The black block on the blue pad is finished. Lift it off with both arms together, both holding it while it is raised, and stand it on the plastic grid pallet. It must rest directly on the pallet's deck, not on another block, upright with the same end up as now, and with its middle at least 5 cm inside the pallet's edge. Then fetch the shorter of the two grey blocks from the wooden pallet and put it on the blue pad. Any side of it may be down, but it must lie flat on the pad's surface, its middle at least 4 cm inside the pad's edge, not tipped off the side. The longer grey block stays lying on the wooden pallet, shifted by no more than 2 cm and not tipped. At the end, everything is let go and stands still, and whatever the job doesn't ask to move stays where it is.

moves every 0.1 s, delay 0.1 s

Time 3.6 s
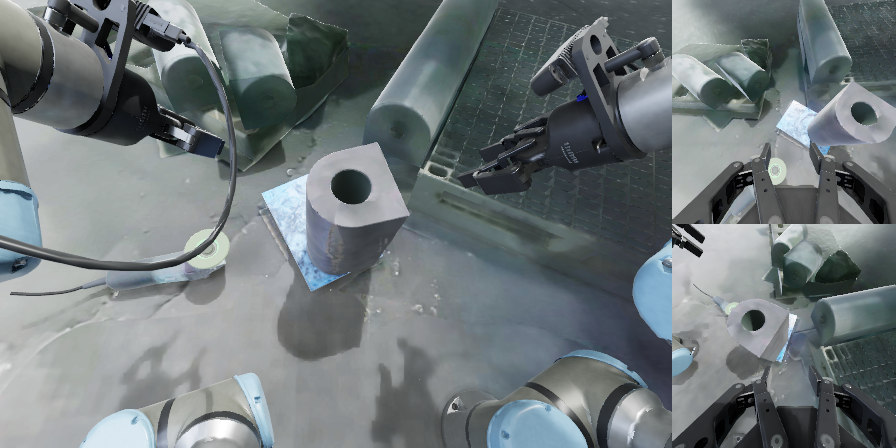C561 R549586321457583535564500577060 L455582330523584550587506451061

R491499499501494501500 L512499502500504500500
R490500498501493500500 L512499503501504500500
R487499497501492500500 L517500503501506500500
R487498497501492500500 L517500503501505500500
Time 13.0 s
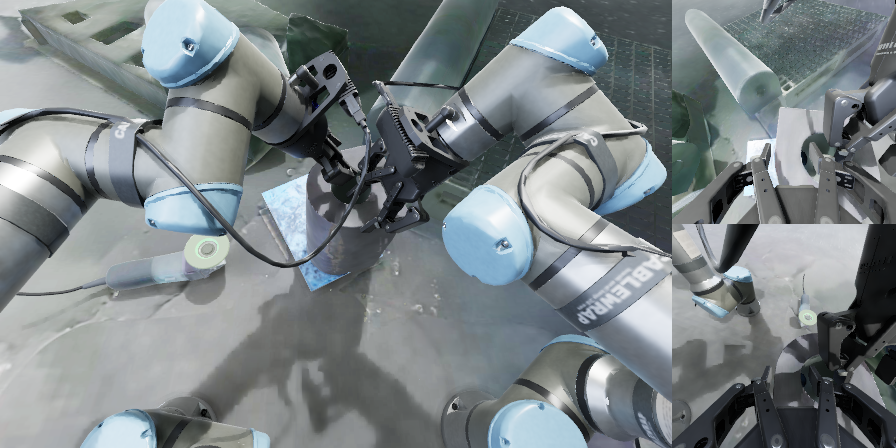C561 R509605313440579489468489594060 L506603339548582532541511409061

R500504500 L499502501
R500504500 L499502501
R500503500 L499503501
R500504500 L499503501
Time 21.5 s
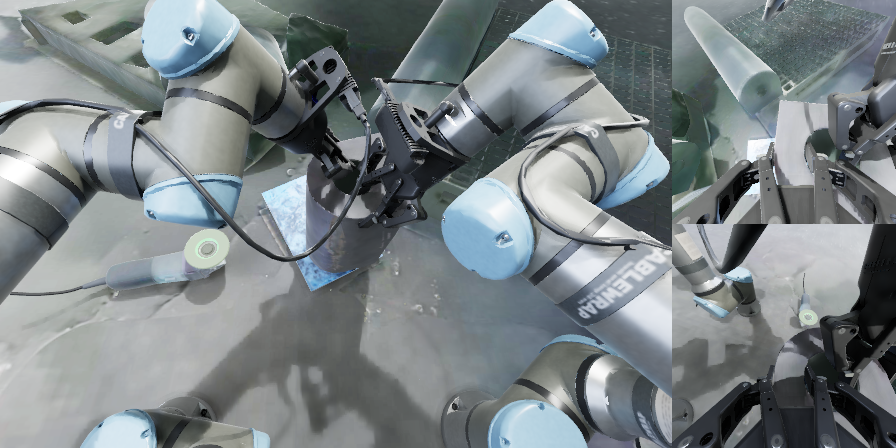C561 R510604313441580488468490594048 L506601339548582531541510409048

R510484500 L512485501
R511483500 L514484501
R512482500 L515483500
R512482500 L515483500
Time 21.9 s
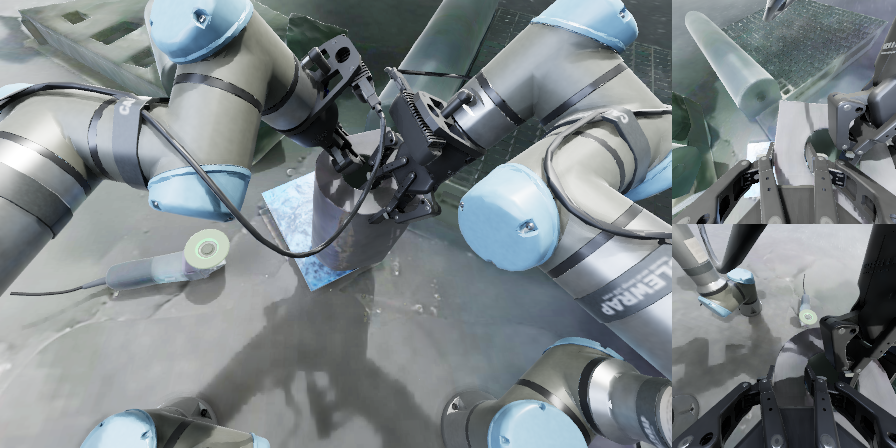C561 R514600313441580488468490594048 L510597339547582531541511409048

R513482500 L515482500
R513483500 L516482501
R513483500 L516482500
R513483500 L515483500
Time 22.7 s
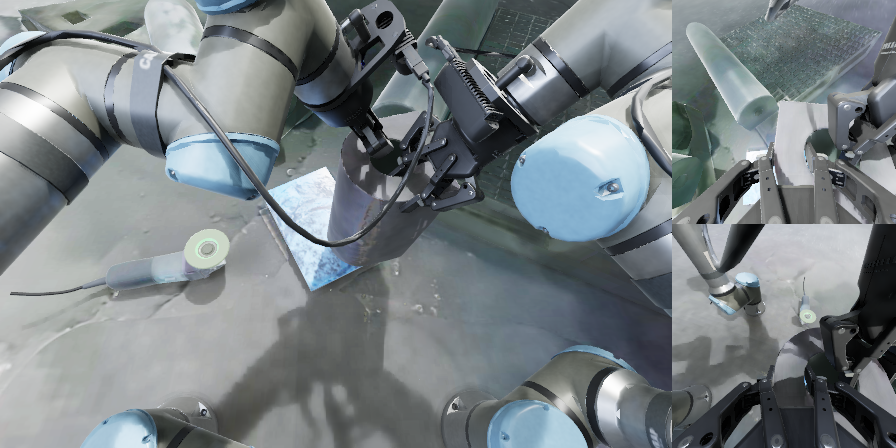C561 R524590312441580488468490594048 L520588339547582531541511410048

R513483500 L516483500
R513482500 L515482500
R513483500 L515483500
R512482500 L515482500
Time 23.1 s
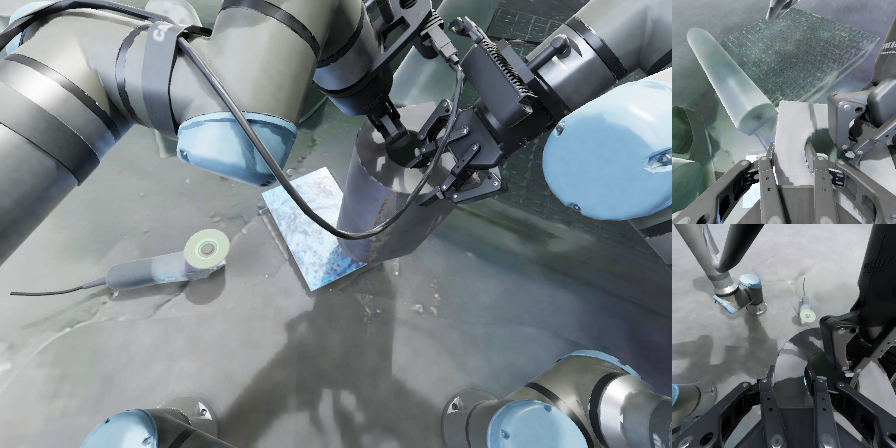C561 R529585312441580488468490594048 L525583339547582531541511409048

R511485500 L513485500
R509486500 L512485500
R507490500 L509489500
R505491500 L507490500
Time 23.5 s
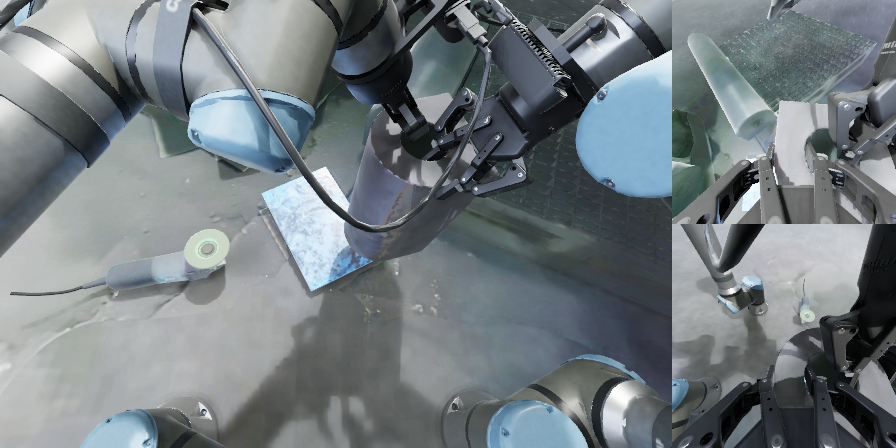C561 R533581312441580488468490594048 L529579338547582531541511409048

R502494500 L504493500
R500495500 L502494500
R499496500 L501495500
R498497500 L501495500
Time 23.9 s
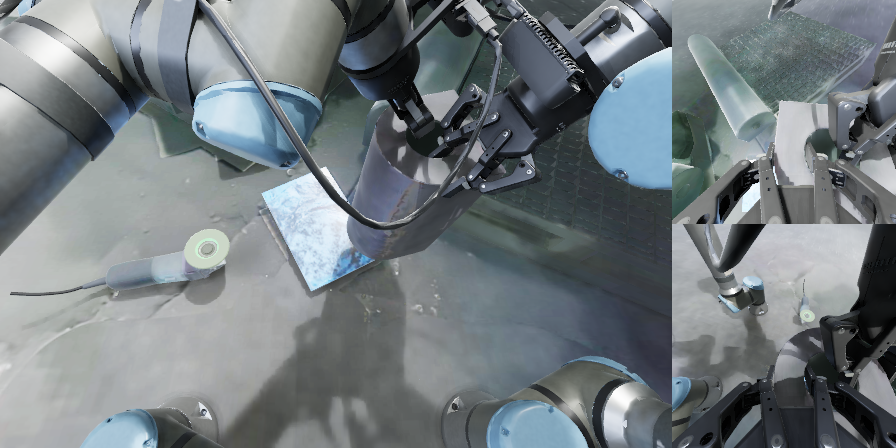C561 R534581312441580488468490594048 L530579338547582531541511409048

R498497500 L501495500
R499497500 L501495500
R499497500 L501496500
R499497500 L501496500
R501496500 L504495501
R503495501 L506494501
R507494501 L509492501
R508493501 L510491502
R510492501 L513491502
R511492501 L514491502
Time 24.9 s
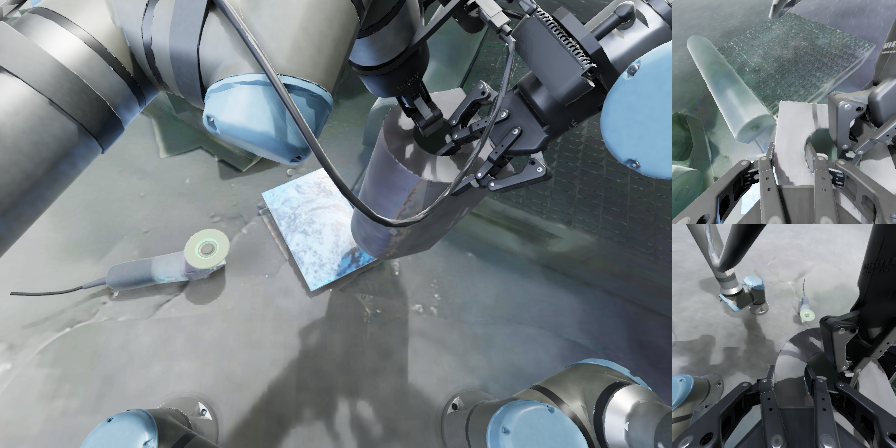C561 R537580312441580488468490594048 L533577339547582531541510409048

R511492501 L514490502
R511492501 L514490502
R511492501 L513490502
R512492502 L514490502
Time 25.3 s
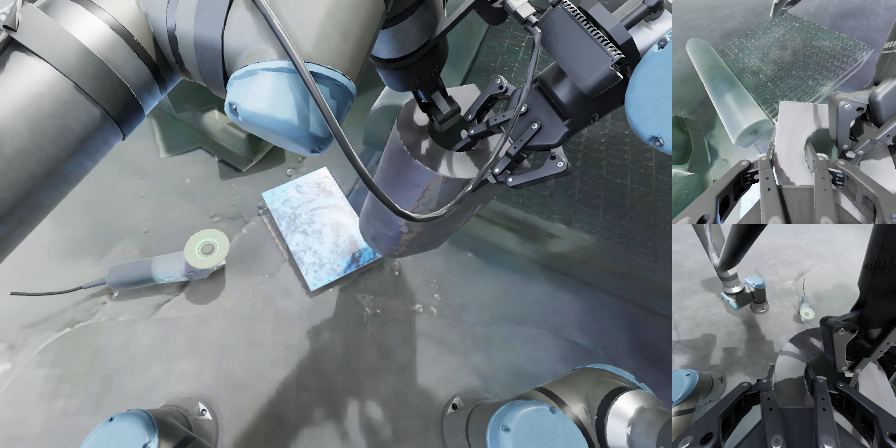C561 R542578312441580488468490594048 L538576339547582531541510409048

R512492502 L514490502
R512492502 L514490502
R512492501 L514491501
R511492501 L513491501
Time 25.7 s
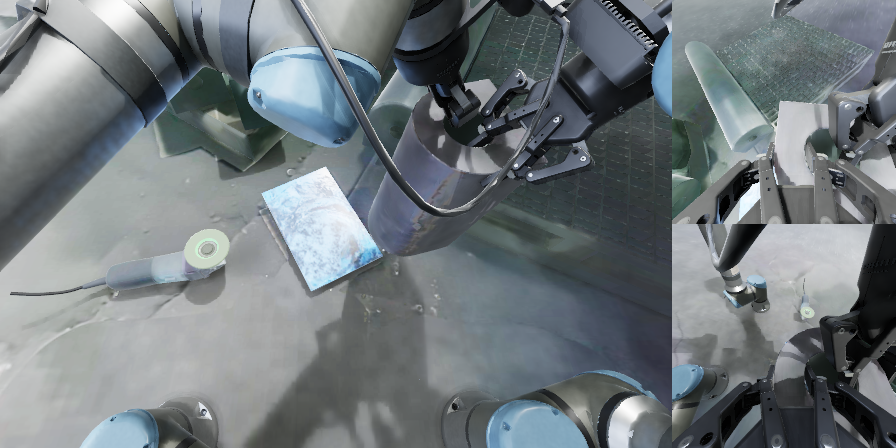C561 R547576313441580488468490594048 L543574339547582531541511409048

R512493501 L514491502
R511493502 L513490502
R512493502 L514490502
R511492502 L513490502
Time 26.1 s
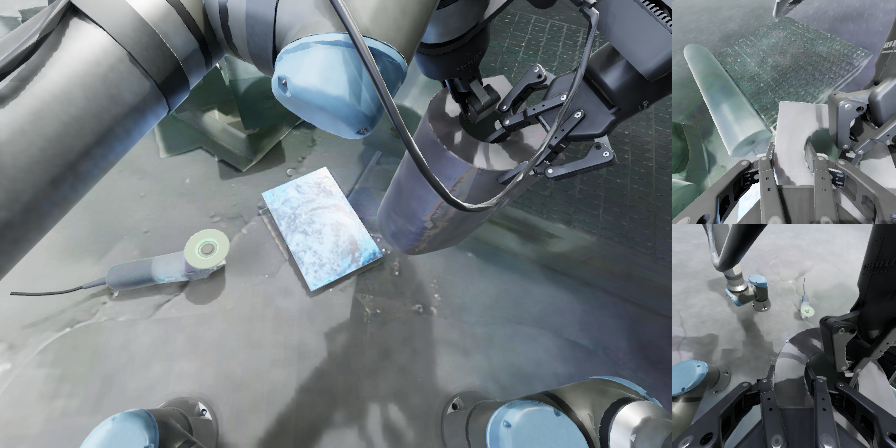C561 R551574313441580488468490594048 L547572340547582531541511409048

R512493501 L514490501
R512493501 L514490501
R512493501 L514490501
R512493502 L514490502
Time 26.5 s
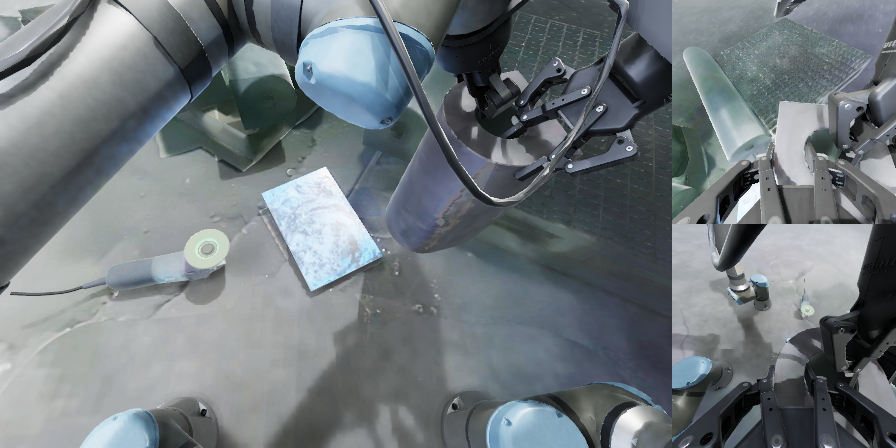C561 R556573313441580488468490594048 L552571340547582531541511409048

R512493503 L514490503
R512493503 L514490503
R511493503 L513491503
R511493504 L513491504
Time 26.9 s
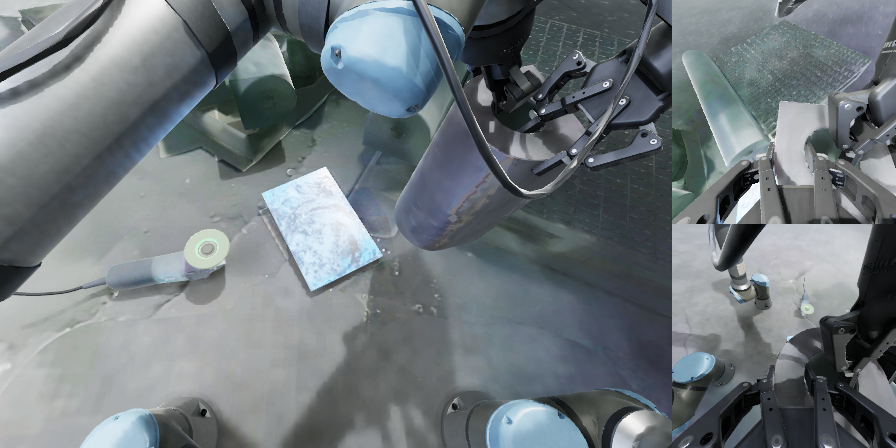C561 R560571314441580488468490594048 L557569341547582531541511409048

R511494505 L513491505
R511494506 L514491506
R511495506 L513492506
R511495507 L513492507
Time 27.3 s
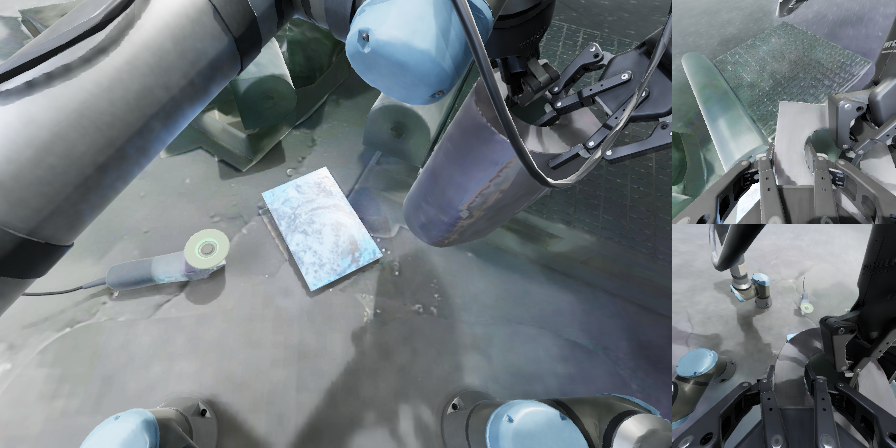C561 R565570316441580488468490594048 L561568342547583531541511409048

R510496507 L512492507
R509496508 L512492508
R509496509 L511493509
R509496509 L511492510
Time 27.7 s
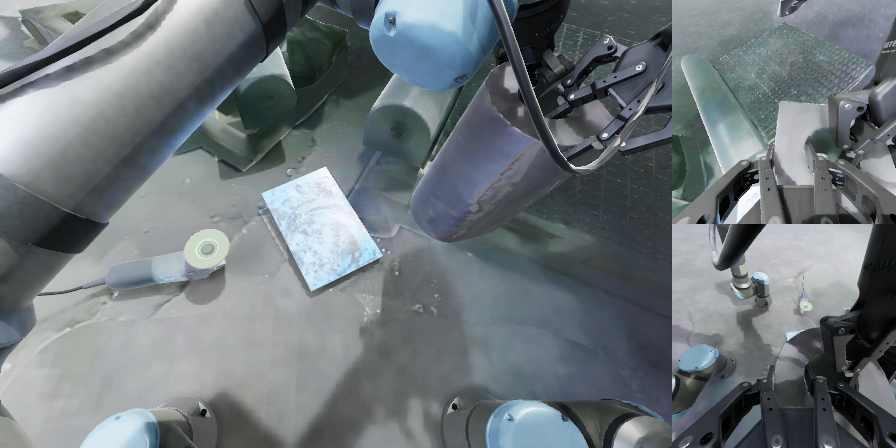C561 R569569318441580488468490594048 L565567345547583531541511409048

R508496510 L510493510
R507497510 L510493510
R504497507 L506494507
R504497506 L506494506
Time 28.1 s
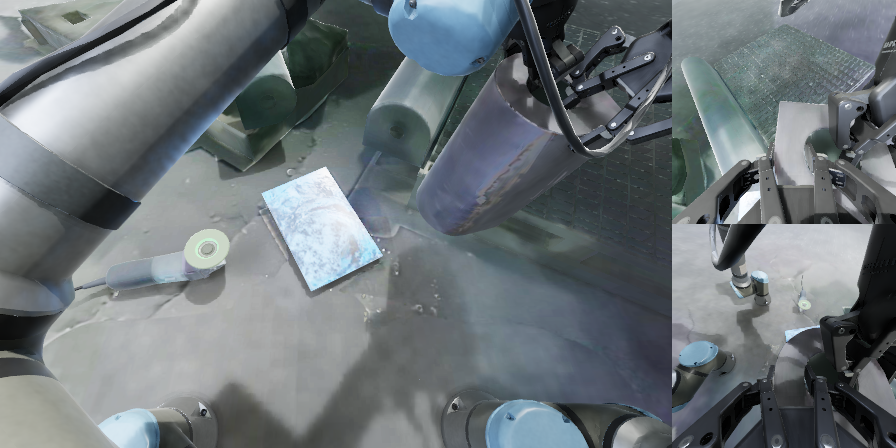C561 R572569322441580488468490594048 L568567349547583531541511409048

R504497506 L506494506
R504497507 L506494507
R503498507 L505494507
R502498506 L505494507
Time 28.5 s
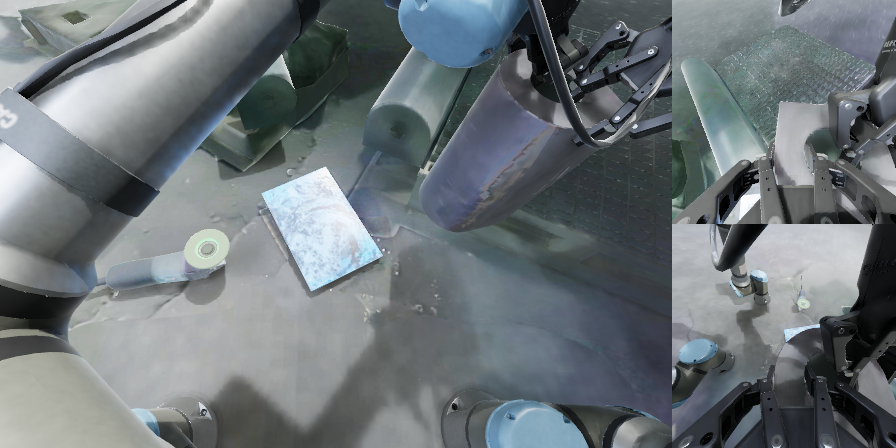C561 R573568324441580488468490594048 L570566350547583531541511409048

R503498508 L505494508
R502498505 L504494505
R501498505 L503494505
R501498504 L503494504
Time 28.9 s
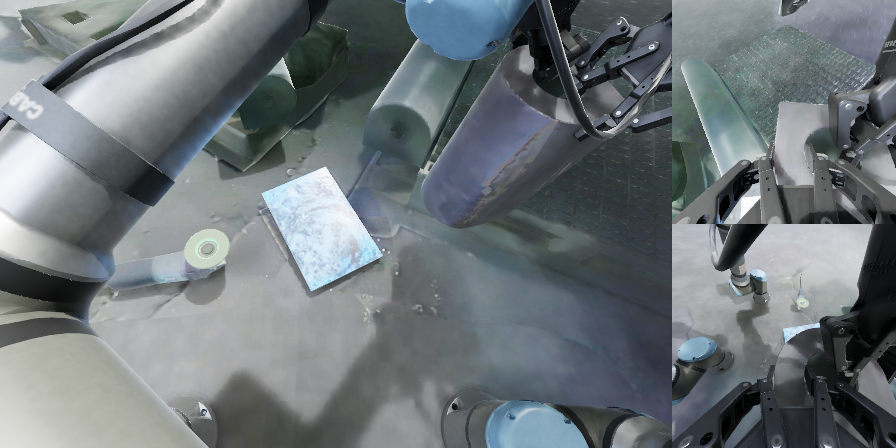C561 R575569326441580488468490594048 L571567353547583531541511409048

R501498505 L504494505
R501498504 L504494504
R501498504 L503494504
R500498503 L503494503
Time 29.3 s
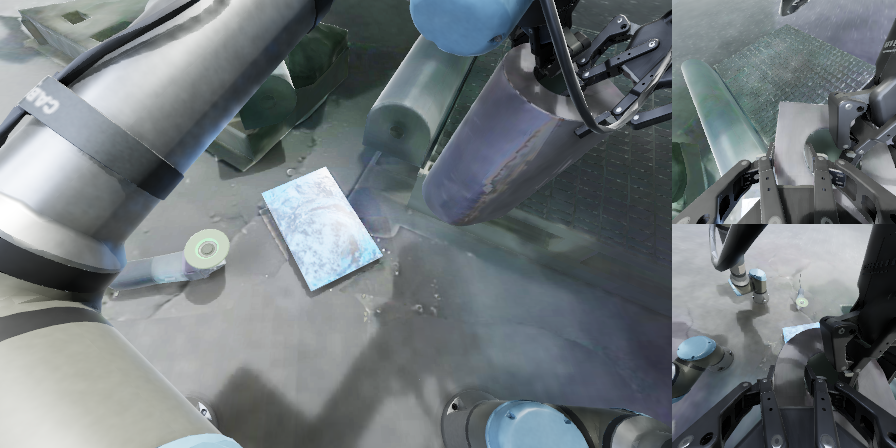C561 R576569327441580488468490594048 L572567354547583531541511409048

R500497503 L503494503
R500498503 L503494503
R500497503 L503493503
R500498502 L502494503
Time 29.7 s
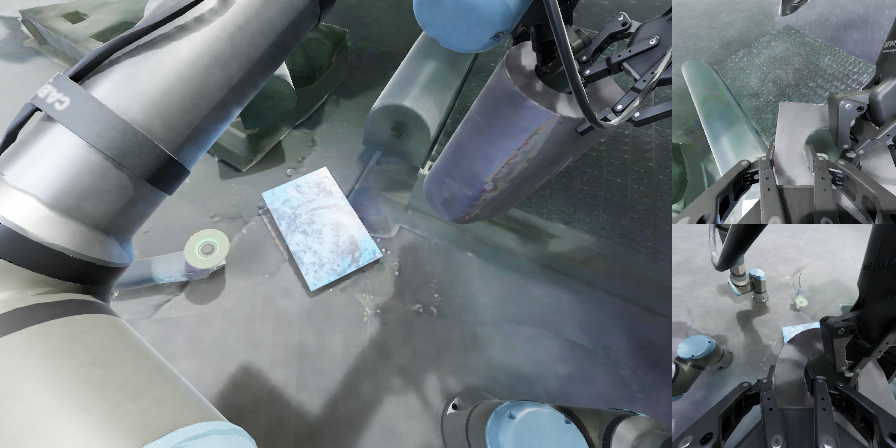C561 R576569328441580488468490594048 L573567355547583531541511409048

R500497502 L502493502
R500498502 L502494502
R500498503 L502494503
R500498503 L502494503
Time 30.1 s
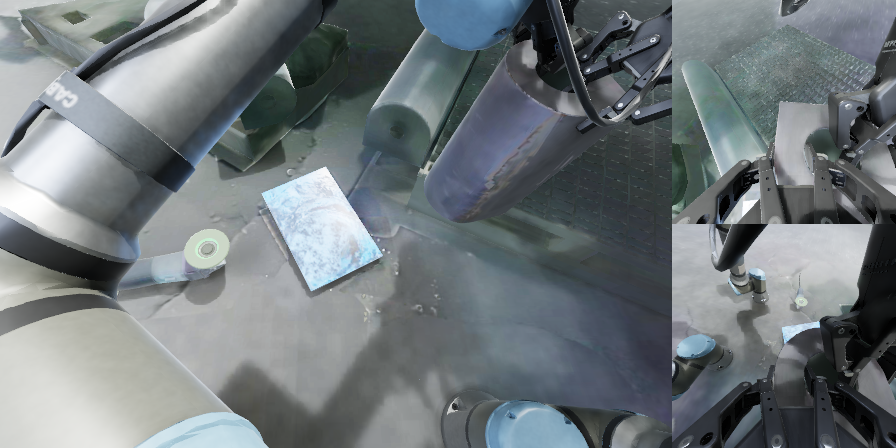C561 R577569329441580488468490594048 L573567356547583531541511409048

R500498503 L502494503
R500498502 L502494502
R500498502 L502494502
R500497502 L502494502
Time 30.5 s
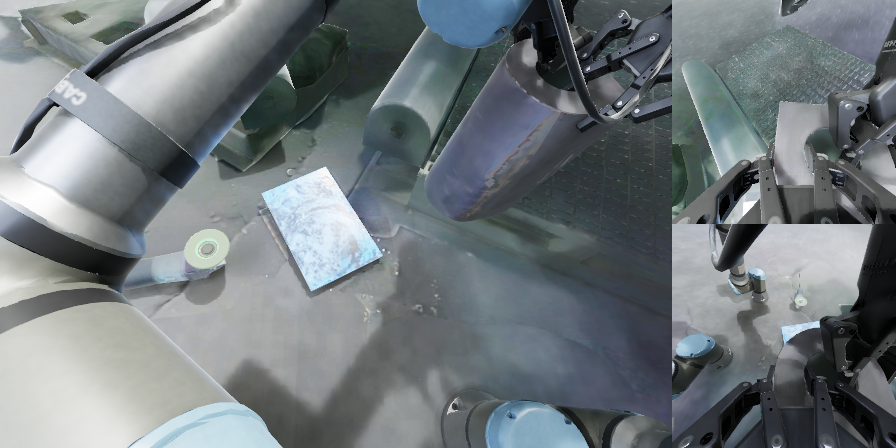C561 R577569330441580488468490594048 L574567357547583531541511409048

R499497502 L502494502
R499498501 L502494501
R499498500 L501494501
R499498500 L501494500
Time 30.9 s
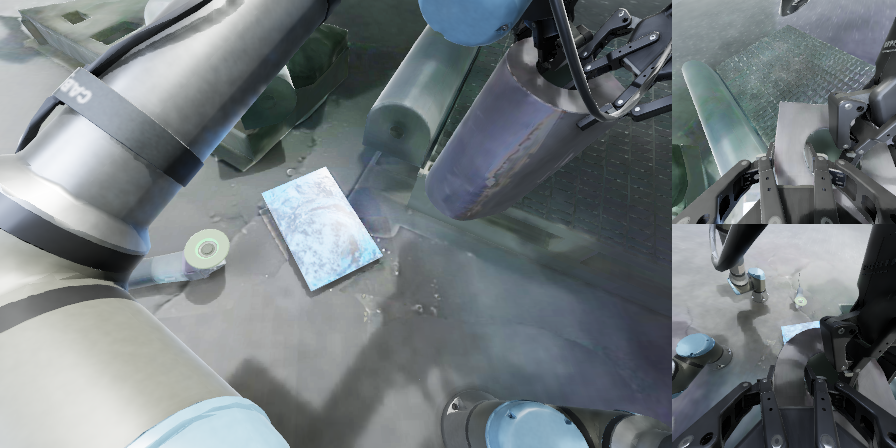C561 R578569330441580488468490594048 L574567357547583531541511409048

R498498500 L501494500
R498498500 L501494500
R498498500 L501494500
R498498500 L501494500
R498498500 L501494500
R499498502 L502494502
R500498504 L503494504
R502498507 L504494507
R503499507 L504495508
R503498509 L505495510
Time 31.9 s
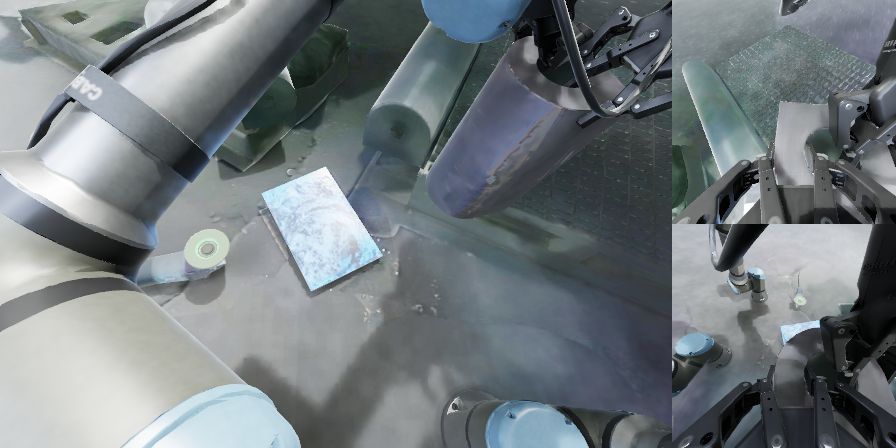C561 R579569332441580488468490594048 L575567359547583531541511409048

R504498509 L504495510
R504497510 L504494511
R503498509 L504495509
R503499509 L504495510
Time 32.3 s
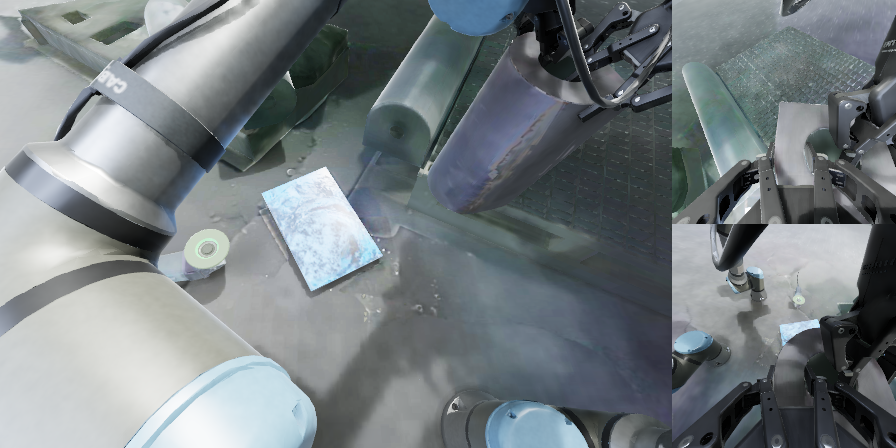C561 R580569336440579488468490594048 L576567363547582531541511409048

R503500509 L504496510
R504500509 L505496510
R504499509 L505495510
R504498509 L505494510
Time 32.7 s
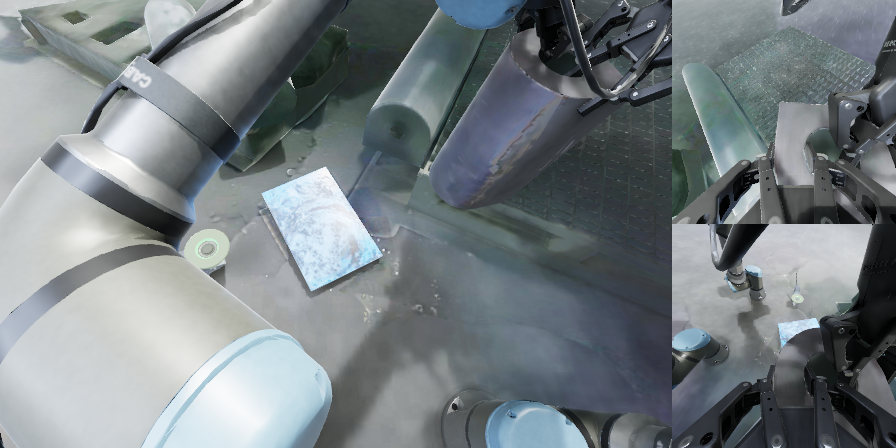C561 R582569339440579488468490594048 L578567366547583531541511409048

R503498509 L504494510
R503499509 L504495510
R503499509 L504495510
R504499509 L505495510
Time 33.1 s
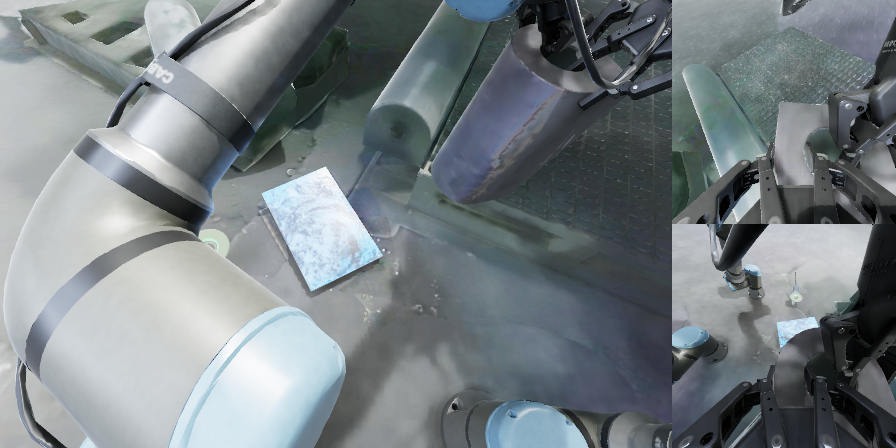C561 R584570342440579488468490594048 L580568369547583531541511409047

R504498509 L505494510
R504498509 L505495510
R503498509 L504494510
R503499509 L504495510
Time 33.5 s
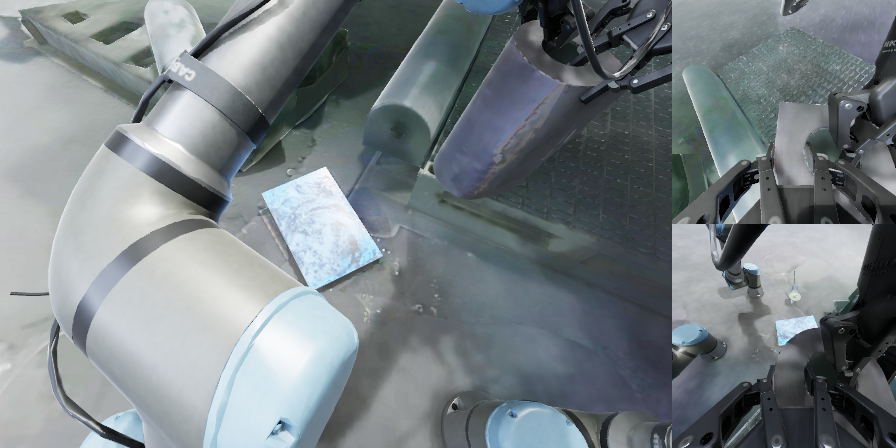C561 R586570346440580488468490594048 L582568372547583531541511409047

R503499509 L504495509
R504499509 L505495510
R503499509 L504495510
R502499505 L503495506
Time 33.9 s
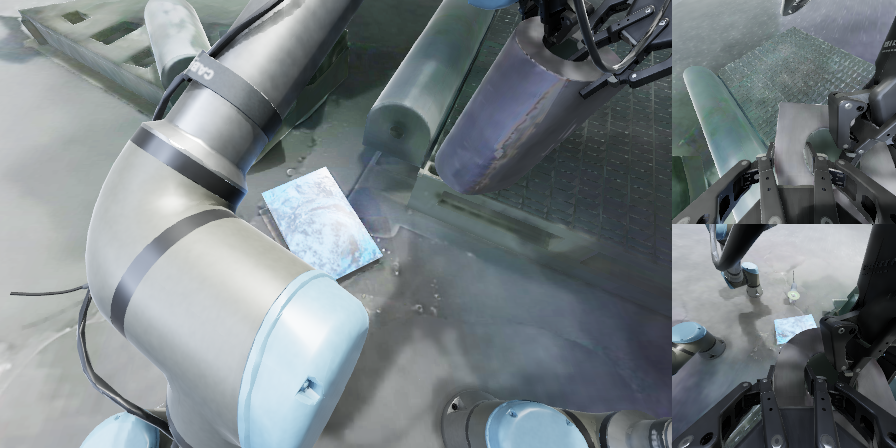C561 R587570349440580488468490594048 L583568376547583531541511409047

R501499505 L502495505
R502499505 L503495506
R502499506 L503495506
R502500505 L503496506
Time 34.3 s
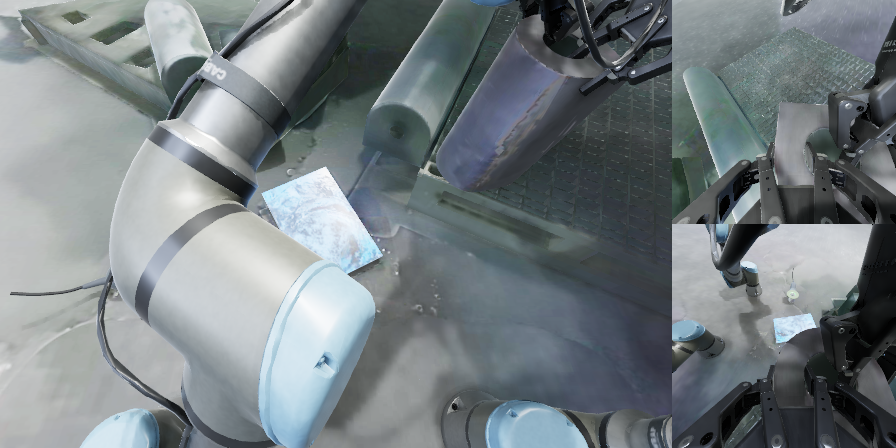C561 R588571351440579488468490594048 L584569378547583531541511409047

R501500504 L502496505
R502501505 L503496506
R500500503 L501496504
R500500503 L501495504
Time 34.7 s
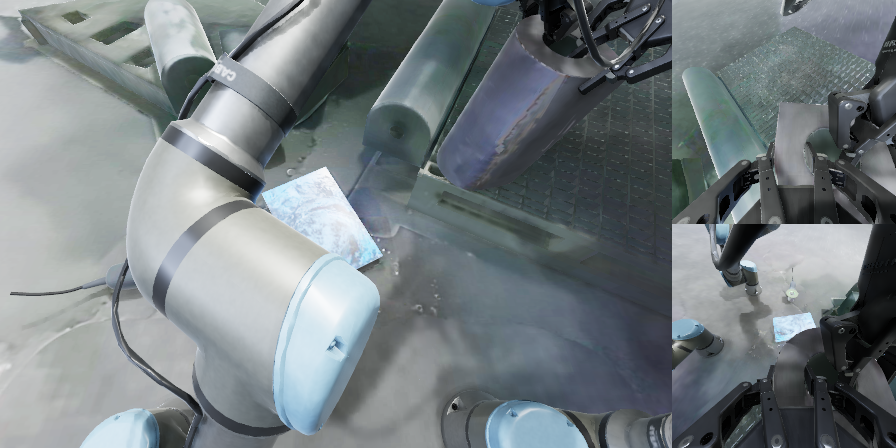C561 R589572352440579488468490594048 L585570379547583531541511409047

R500500502 L501495503
R501500503 L501496504
R501500503 L502496504
R500499503 L501495504
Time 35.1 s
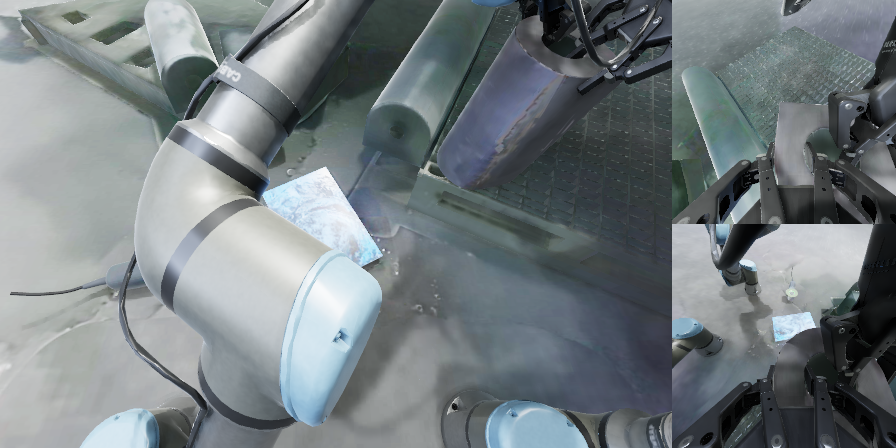C561 R589572353440579488468490594048 L586570380547583531541510409047

R500499502 L501494503
R499499501 L500495502
R500499501 L501495502
R500500502 L501496502
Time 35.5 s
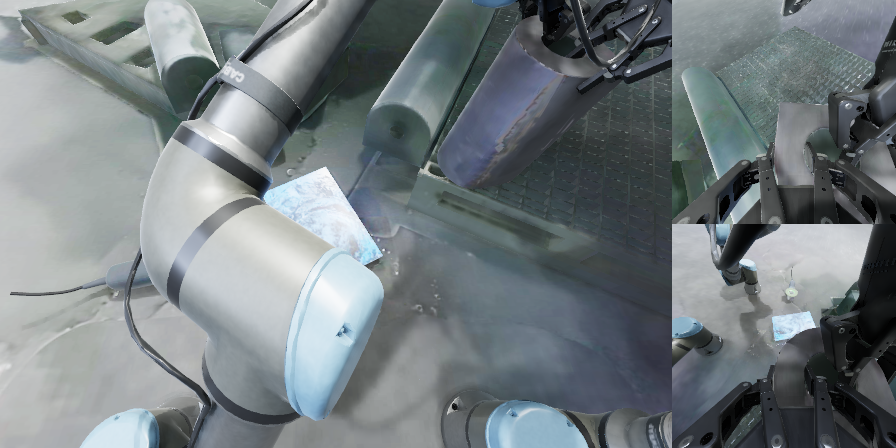C561 R590573354440579488468490594048 L586571381547583531541511409047

L501496503
R500500501 L501495502
R500500502 L501495503
L501496503
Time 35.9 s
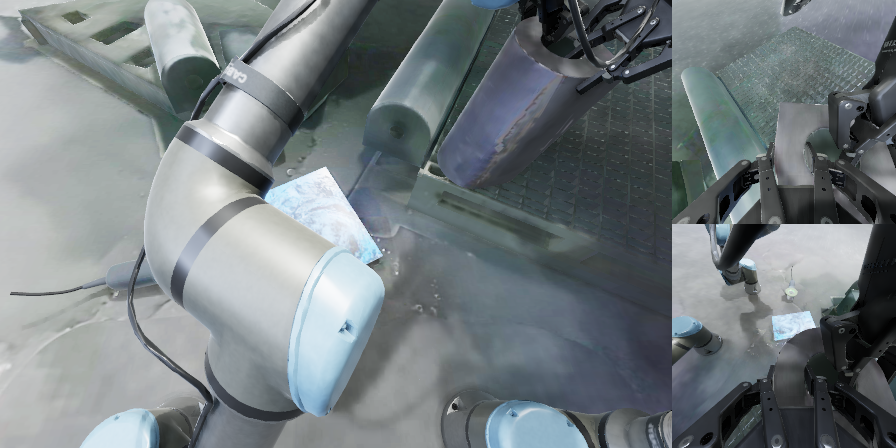C561 R590573355440580488468490594048 L586571382547583531541511409047

R499500501 L501496502
R500500501 L501496502
R500500502 L501496503
R500500502 L501496503
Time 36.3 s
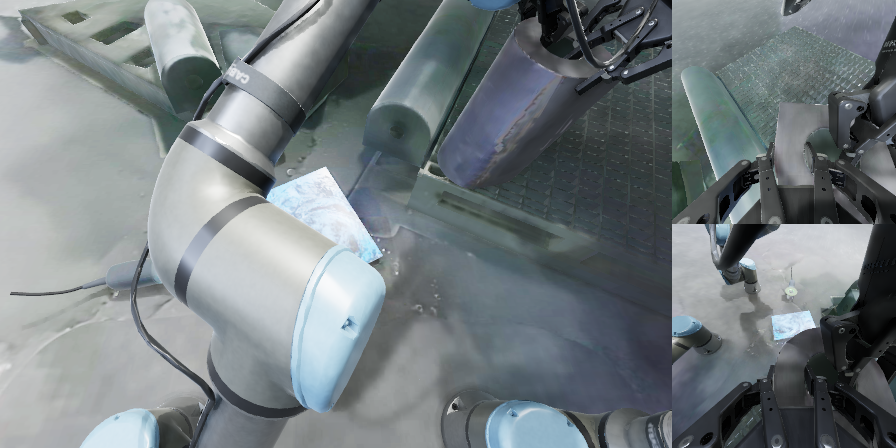C561 R591574355440579488468490594048 L587572382547583531541511409047

L500495502
L500494501
R499498500 L500494501
R499498500 L500493501
R499498500 L500493500
R499498500 L500494500
R499498499 L500494500
R499498499 L500493500
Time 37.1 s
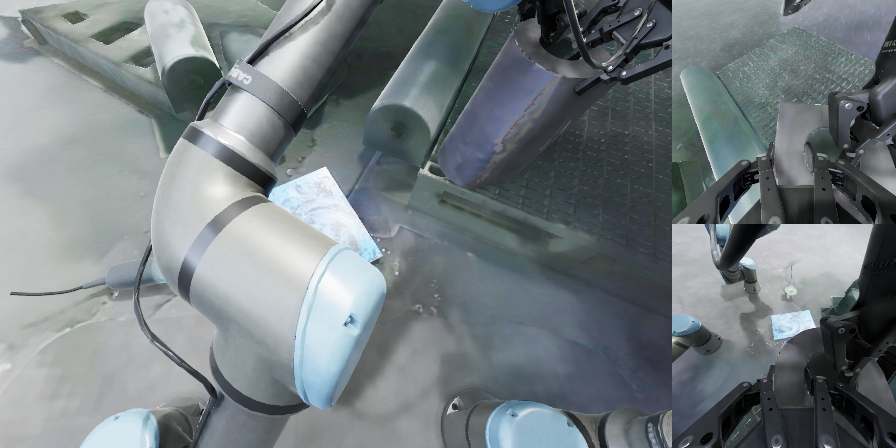C561 R591574356441580488468490594047 L587573383547583531541511409047

R498497499 L499493500
R498497499 L499493500
R498497499 L500493500
R499497499 L500493500
R499498499 L500494500
R498499499 L500495500
R498499499 L500495500
R498499499 L500495500
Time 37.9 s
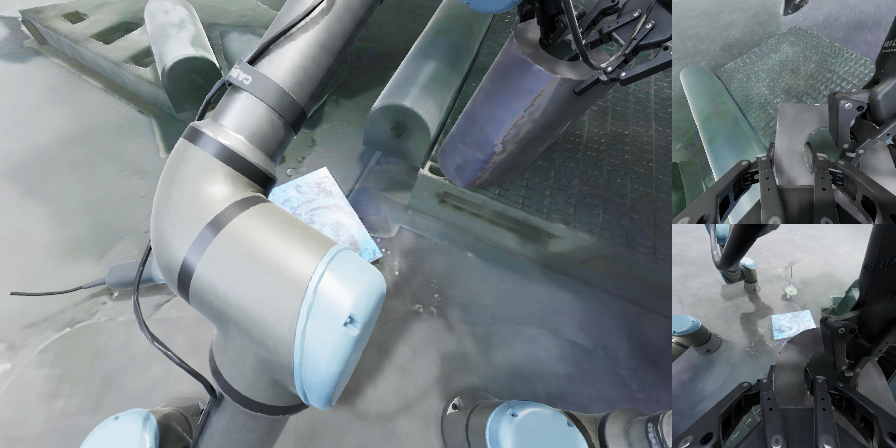C561 R591575356441579488468490594047 L587573383547583531541510409047

R498498499 L500494500
R498498499 L500494500
R498498499 L499493500
R498498499 L499494500
